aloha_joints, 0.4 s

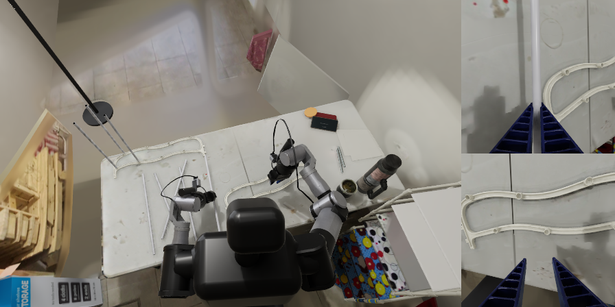R joints -53 -42 30 -74 -68 92 -78, 420 -200 141, -1 25 -97, 26 -94 -24, 37. L joints -9 12 -2 -110 31 80 67, 381 131 88, 42 -38 -83, 13 -88 46, 11. Camera -90 33 1447, 47 -1 -88, -6 -100 -2
[-0.152, 0.205, -0.029, -1.913, 0.536, 1.405, 1.168, 0.11, -0.917, -0.728, 0.528, -1.286, -1.185, 1.613, -1.355, 0.36]

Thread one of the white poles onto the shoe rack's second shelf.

[-0.148, 0.064, -0.213, -1.825, 0.497, 1.156, 1.017, 0.00, -0.931, -0.757, 0.581, -1.291, -1.228, 1.578, -1.341, 0.35]
